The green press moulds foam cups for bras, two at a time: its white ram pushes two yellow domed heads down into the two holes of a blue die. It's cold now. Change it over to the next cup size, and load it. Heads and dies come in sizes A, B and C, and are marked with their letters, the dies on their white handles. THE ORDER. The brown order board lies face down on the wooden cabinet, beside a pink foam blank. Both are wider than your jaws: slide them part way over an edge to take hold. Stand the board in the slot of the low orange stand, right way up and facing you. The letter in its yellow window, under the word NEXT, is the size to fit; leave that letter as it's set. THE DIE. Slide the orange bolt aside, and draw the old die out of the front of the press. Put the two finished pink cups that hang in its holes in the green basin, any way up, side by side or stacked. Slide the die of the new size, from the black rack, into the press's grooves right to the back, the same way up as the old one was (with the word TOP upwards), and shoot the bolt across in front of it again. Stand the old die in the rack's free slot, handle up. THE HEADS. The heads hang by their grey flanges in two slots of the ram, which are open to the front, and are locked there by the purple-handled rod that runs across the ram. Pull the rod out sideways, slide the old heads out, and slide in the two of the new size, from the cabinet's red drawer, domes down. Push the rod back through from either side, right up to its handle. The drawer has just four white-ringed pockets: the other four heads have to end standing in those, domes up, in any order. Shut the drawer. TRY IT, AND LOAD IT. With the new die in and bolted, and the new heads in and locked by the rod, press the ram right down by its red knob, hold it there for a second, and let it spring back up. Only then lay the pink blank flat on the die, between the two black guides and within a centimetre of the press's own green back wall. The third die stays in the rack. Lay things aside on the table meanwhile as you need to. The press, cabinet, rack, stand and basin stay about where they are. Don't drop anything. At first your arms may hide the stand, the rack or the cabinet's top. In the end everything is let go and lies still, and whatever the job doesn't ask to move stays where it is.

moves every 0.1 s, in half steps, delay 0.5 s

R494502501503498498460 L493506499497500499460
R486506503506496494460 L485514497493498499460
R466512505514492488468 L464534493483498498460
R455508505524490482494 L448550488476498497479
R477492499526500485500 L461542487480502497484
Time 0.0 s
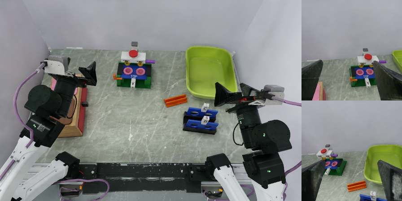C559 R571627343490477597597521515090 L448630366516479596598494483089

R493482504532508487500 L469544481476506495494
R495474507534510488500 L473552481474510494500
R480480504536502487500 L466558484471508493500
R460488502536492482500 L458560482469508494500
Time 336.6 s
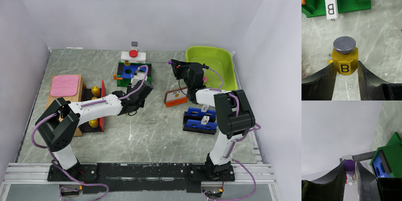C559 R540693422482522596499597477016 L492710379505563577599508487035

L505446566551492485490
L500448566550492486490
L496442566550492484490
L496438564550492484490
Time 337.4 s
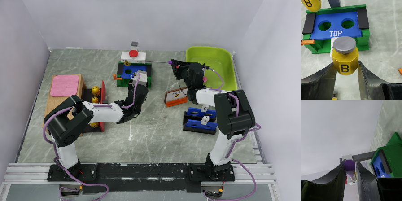C559 R540693422482522596499597477016 L494706394507526596599506491035

L502416558545496475490
L511404560544496471490
L516392558543498470490
L517390552540500469490
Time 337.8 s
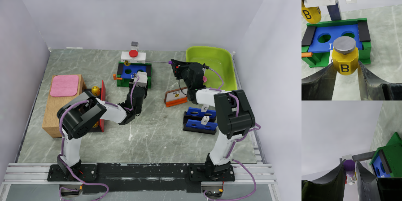C559 R540693422482522596499597477016 L495709402507510599600507493035

L514406538532502475490
L509420529526502481490
L505442522518502488490
L503456521513502490490
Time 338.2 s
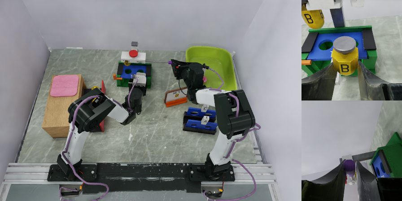C559 R540693422482522596499597477016 L494708408504499600600503496035

L502460520512502493490
L502466520510502494490
L501468518509502495490
L503472517507502496490
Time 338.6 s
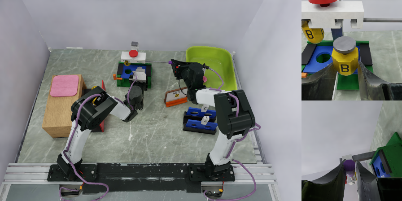C559 R540693422482522596499597477016 L495704411503493600600499497035

L503476517507502496490
L501480518505502497490
L501480518505502497490
L500478516505502497490
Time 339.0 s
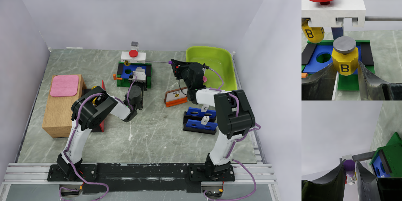C559 R540693422482522596499597477016 L495706412503493600600500497035

L502472515507502496490
L503468514509502495490
L503466514509502495490
L503466514509502495490
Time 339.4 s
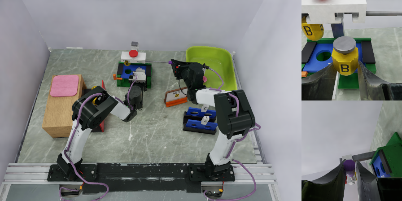C559 R540693422482522596499597477016 L495708412503495600600501497035

L503466514509502495490
L503466514510502494490
L503464514510502494490
L503464514510502494490
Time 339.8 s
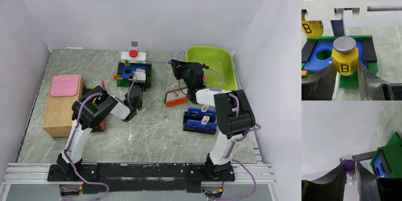C559 R540693422482522596499597477016 L494709412503496600600502497035

L503462514510502492490
L503462514510502492490
L503462514510502492490
L503460514510502492490
L503460514510502492490
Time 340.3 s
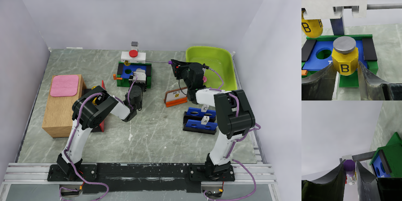C559 R540693422482522596499597477016 L494709412504497600600503496035

L500500500500500500490
L500500500
hold
L500496500
L500494500
L500492500
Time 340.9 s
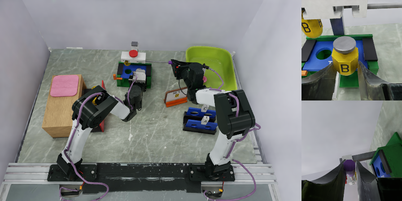C559 R540693422482522596499597477016 L494709412504497600600503496035

L502482503504500495490
L504464511510500492490
L505454513513502490490
L505454513513502490490
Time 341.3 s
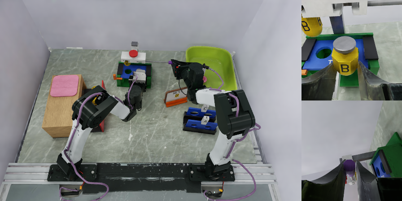C559 R540693422482522596499597477016 L494710412504498600600504496035

L505454513513502490490
L505454513513500490490
L505454513513500490490
L504456511513500490490
L505458509511500491490
L505460509511500491490
L505460509511500491490
L505460509511500491490
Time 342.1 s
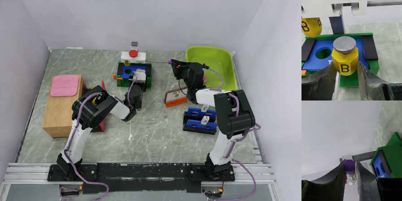C559 R540693422482522596499597477016 L494710413505498600600504496035

L505460509511500491490
L505460509511500491490
L505460509511500491490
L504464507510500492490
L501474506506500494490
L499484503
L498488501
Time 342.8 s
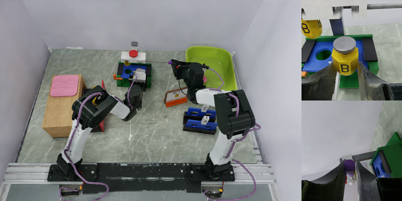C559 R540693422482522596499597477016 L494709413504497600600503496035

L500488500
L500488500
L500490500
L500488500
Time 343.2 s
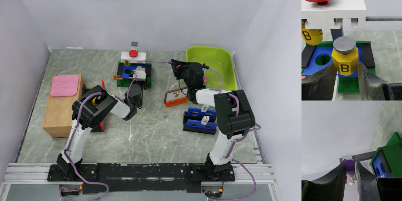C559 R540693422482522596499597477016 L495706414504494600600501496035

L500488500
L500488500
L500490500
L500490500
L500490500
L500490500
L500490500
L500490500
L500490500
L500490500
L500490500
L500492500
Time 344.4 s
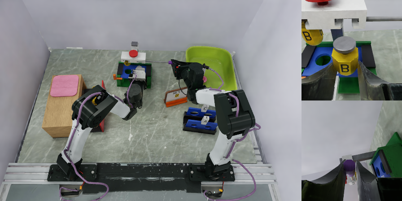C559 R540693422482522596499597477016 L495706414504494600600501496035

L500494500
hold
hold
hold
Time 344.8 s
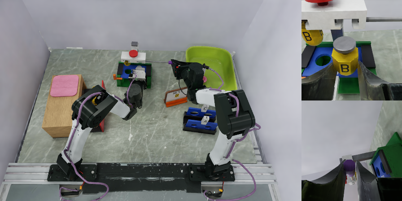C559 R540693422482522596499597477016 L495705414504493600600500496035

L501504502
L501504502
L502504508
L504502511
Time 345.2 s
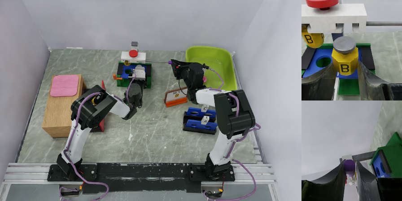C559 R540693422482522596499597477016 L495704414504492600600500496035

L505504513
L505512513498500501490
L505520509
L504526507
L503530505494502506490
L502532503494502506490
L504530503494500506490
L503528501494500506490
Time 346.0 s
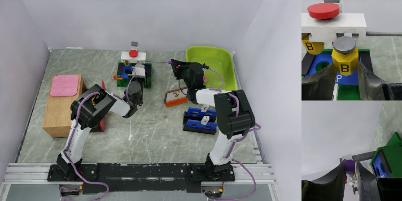C559 R540693422482522596499597477016 L495701416504490599600498496035

L503524501494500506490
L503524501494500506490
L503522501494500506490
L503520501494500506490
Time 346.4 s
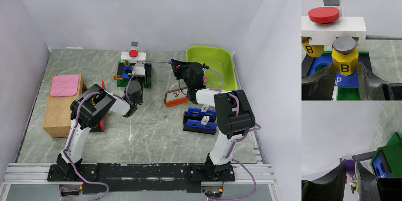C559 R540693422482522596499597477016 L495700417504489599600497496035

L504520503494500506490
L504518503494500506490
L503518501494500506490
L503518501494500506490
L503518501494500506490
L503518501494500506490
L503518501494500506490
L503518501494500506490
L503516501494500506490
L503516501494500506490
L500510500
L499504498
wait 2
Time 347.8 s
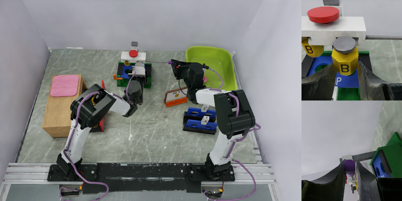C559 R540693422482522596499597477016 L495701417504490599600498496035

L499496498
L499496498
L499496498
L499496498
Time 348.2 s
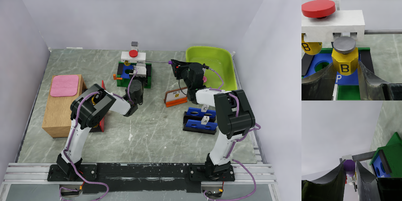C559 R540693422482522596499597477016 L495703417505494600600501496035

L499496498
L499496498
L499496498
L499496498
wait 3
L499506498
L499508498
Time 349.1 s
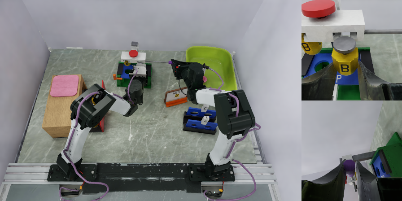C559 R540693422482522596499597477016 L495703417505493600600501496035

L499508498
L499508498
L499508498
L499508498
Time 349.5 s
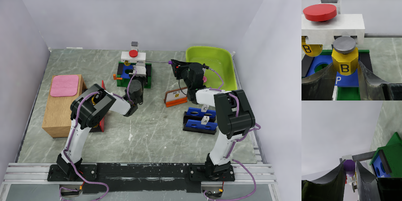C559 R540693422482522596499597477016 L496702417504492600600499496035

L499508498
L497506499
L497508499
L497506499
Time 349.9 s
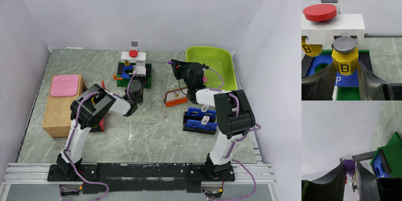C559 R540693422482522596499597477016 L496702417504492600600499496035

L499506498
L499506498
L499506498
L497506499
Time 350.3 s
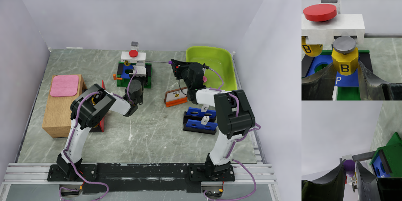C559 R540693422482522596499597477016 L496701417504492600600499496035

L497506499
L499506498
L499506498
L499506498
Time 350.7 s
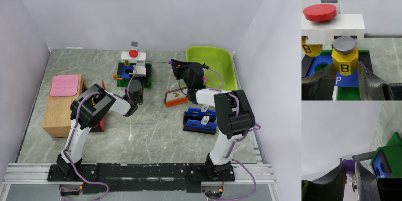C559 R540693422482522596499597477016 L496701417504492600600499496035

L497508499
L499508498
L500508500
L500508500
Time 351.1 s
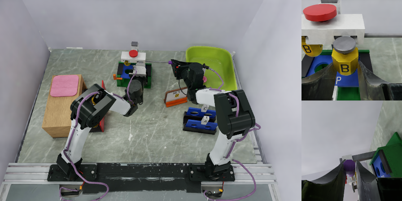C559 R540693422482522596499597477016 L496702417504491600600499496035

L498508501
L498508501
L498508501
L500508500
L500508500
L500508500
L499506498
L499504498
L499504498
L499504498
L500504500
L500504500
L497504499
L500504500
L498504501
L498504501
L497504499
L499504498
L499506498
L500504500
L498504501
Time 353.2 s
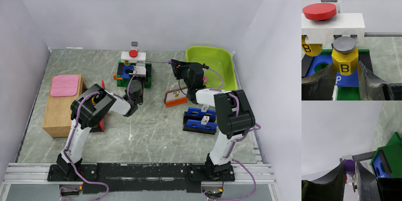C559 R540693422482522596499597477016 L496702417504492600600499496035

L498504501
L499504498
L500504500
L500504500
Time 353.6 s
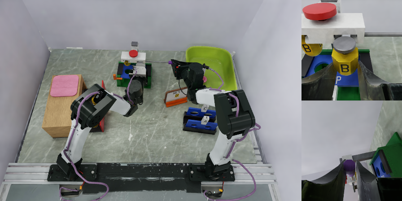C559 R540693422482522596499597477016 L496702417504492600600499496035

L498504501
L499504498
L499504498
L500504500
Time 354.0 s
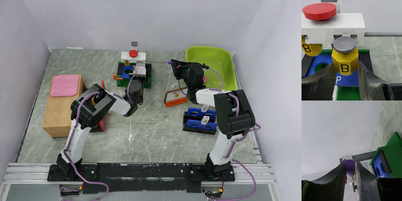C559 R540693422482522596499597477016 L496702417504492600600499496035

L498504501
L500504500
L500504500
L499504498
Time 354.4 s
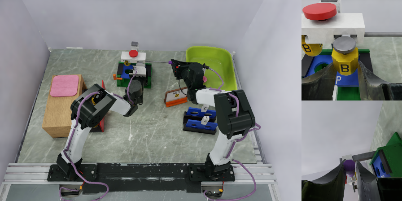C559 R540693422482522596499597477016 L496702417504492600600499496035

L500504500
hold
hold
L498504501
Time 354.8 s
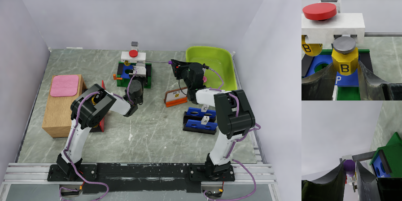C559 R540693422482522596499597477016 L496702417504492600600499496035

hold
L500502504
L500502509
L501502511
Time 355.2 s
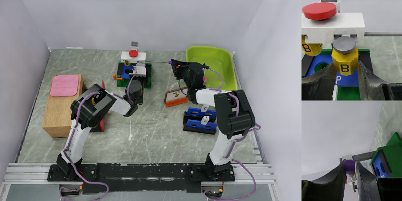C559 R540693422482522596499597477016 L496702417504492600600499496035

L502500515
L502496515
L502490515
L502486515
L502482515
L502484515
L502484515
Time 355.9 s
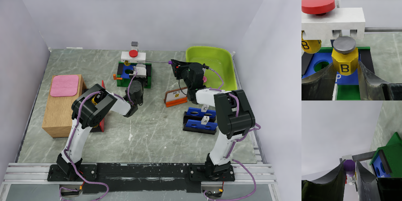C559 R540693422482522596499597477016 L496704417504493600600500496035

L502484515
L503484514
L503484514
L502488512
L500494509
L502496508
L502496508
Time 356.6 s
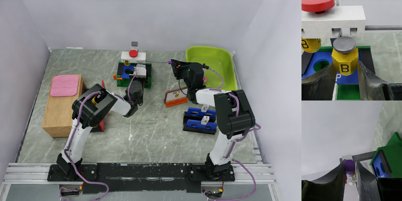C559 R540693422482522596499597477016 L496704418504493600600500496035

L502496508
L502496508
L502496508
L501496506
L502500503
hold
L504502500
L504500500
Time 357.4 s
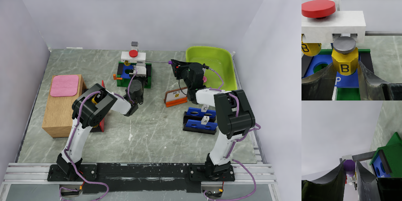C559 R540693422482522596499597477016 L496703419504492600600499496035

L504500500
L504500500
hold
hold
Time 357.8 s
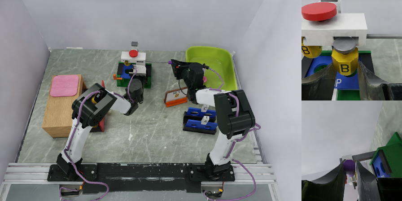C559 R540693422482522596499597477016 L495703419503492600600500497035

hold
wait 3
L501500502
L502500503
L501500511
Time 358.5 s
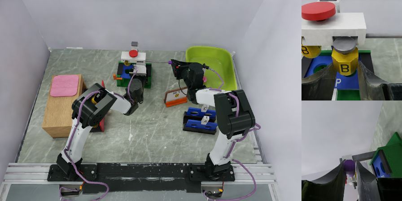C559 R540693422482522596499597477016 L496703419504492600600500496035

L500500516
L499500523
L498502526
L499502519
L500502516
L502500515
L501500518
